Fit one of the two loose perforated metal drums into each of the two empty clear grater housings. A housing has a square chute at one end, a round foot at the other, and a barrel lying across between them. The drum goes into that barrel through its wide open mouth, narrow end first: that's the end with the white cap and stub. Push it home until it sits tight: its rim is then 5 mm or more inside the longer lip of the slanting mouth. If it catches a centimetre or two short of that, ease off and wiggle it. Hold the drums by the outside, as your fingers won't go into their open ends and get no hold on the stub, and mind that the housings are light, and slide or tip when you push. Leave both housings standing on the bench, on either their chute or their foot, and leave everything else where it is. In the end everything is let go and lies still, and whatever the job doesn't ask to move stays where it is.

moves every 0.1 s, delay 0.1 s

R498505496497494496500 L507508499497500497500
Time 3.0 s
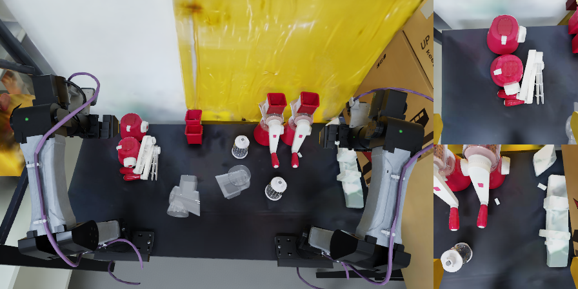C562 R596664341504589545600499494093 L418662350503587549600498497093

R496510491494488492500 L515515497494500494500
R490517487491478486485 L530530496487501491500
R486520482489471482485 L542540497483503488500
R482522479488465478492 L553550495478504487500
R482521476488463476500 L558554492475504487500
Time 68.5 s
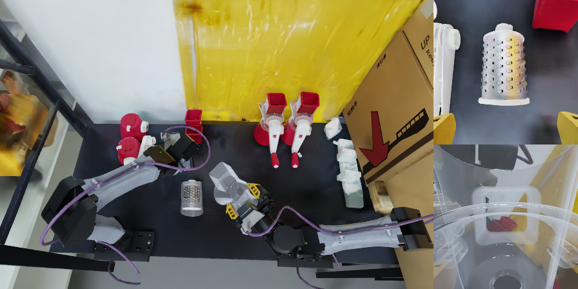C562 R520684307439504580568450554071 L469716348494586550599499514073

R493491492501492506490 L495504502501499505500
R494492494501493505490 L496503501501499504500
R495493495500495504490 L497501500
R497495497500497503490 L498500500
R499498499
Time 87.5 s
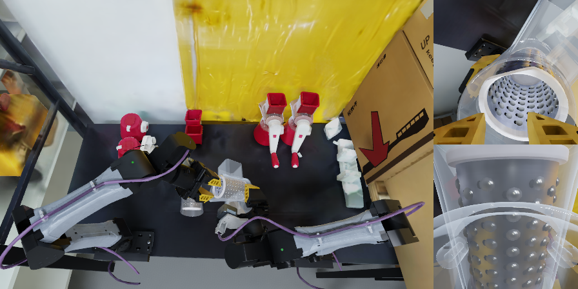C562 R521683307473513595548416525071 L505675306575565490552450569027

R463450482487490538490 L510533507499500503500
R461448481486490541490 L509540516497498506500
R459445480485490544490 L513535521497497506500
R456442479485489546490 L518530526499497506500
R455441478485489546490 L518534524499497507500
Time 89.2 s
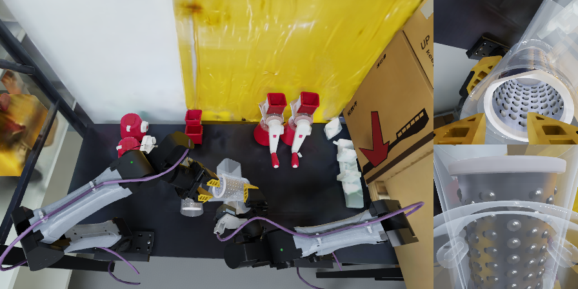C562 R520682308473512596549417524071 L503676306574566487554452569027

R495502499497498501490 L476470500501499495500
R496500499497498501490 L485475497501501495500
R496500499497498501490 L490485494499502497500
R496500499497498501490 L494492493498502498500
R496500499497498501490 L495493494498502498500
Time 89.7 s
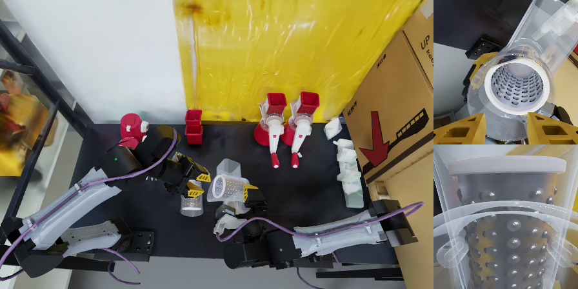C562 R520683308473512596549416524071 L498670307576564490552449569027

R496500499497498501490 L496492495
R496500499497498502490 L496492495
R497499499498499502490 L496492496
R498498500 L497493497
R499497500 L498495498
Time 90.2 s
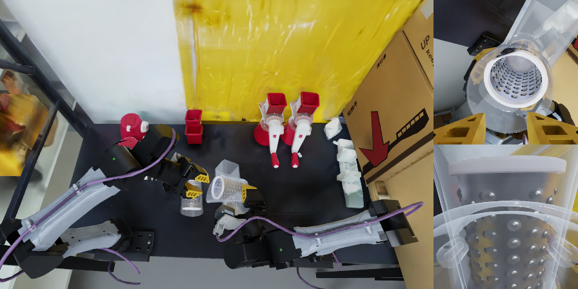C562 R519684307471514595548416527071 L497669306577563488552450569027

R499497500
R499497500
R500497500
hold
hold
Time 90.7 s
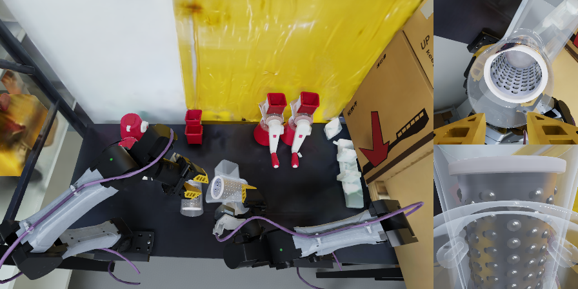C562 R519683307471515595549417528071 L497668306577562488552449569027

hold
hold
hold
R501505501496498497490 L495502505506502503500
R502510501493496495490 L490503508512505505500
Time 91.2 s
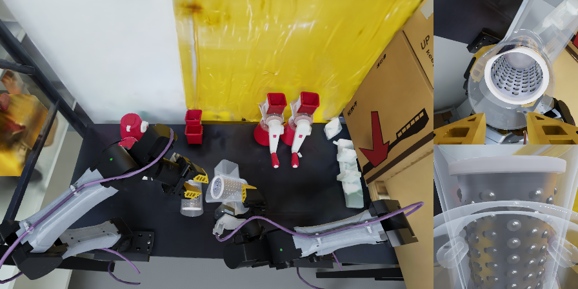C562 R519683307471515595549418528071 L496668306577562488552449568027

R504515504483494495490 L482500526521505507500
R508517508476495495490 L477500542528504509500
R509521512466499498490 L469502557531499512500
R509527512459502500490 L463506562531497514500
R505539508453505500490 L467510550524496514540
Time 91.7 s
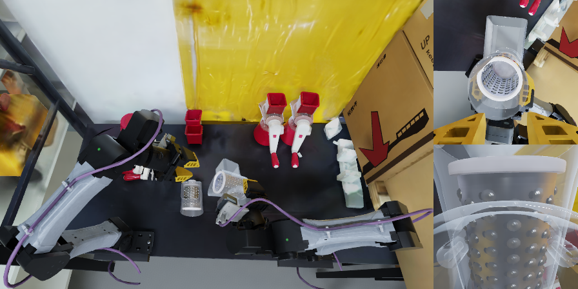C562 R521686313471541587551430550071 L488664322575566508554433550027

R502547502450506499490 L473513537518497513540
R499552496448506500490 L485513519510499511540
R498554492447506501490 L492511510506500508527
R502551493450506503490 L496510506503500506517
R503545495454506505490 L497509505501499505500
